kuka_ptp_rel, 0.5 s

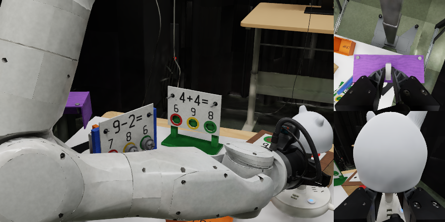R joints -115 -97 135 -100 5 2 23, 309 -487 180, 88 -36 -31, -37 -93 1, 22. L joints 2 -46 16 -117 -1 -2 -74, 274 77 271, -19 -8 -98, -29 96 -3, 12. Camera -434 -465 611, 86 30 -42, 33 -94 0

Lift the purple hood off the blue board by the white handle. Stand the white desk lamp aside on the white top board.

R: PTP_REL {A1 6.86, A2 0.21, A3 1.50, A4 12.80, A5 -1.71, A6 -4.66, A7 -8.22}
R: GRIP(0.0)
L: PTP_REL {A1 2.54, A2 -3.07, A3 6.48, A4 0.00, A5 5.90, A6 -8.44, A7 3.45}
L: GRIP(0.0)
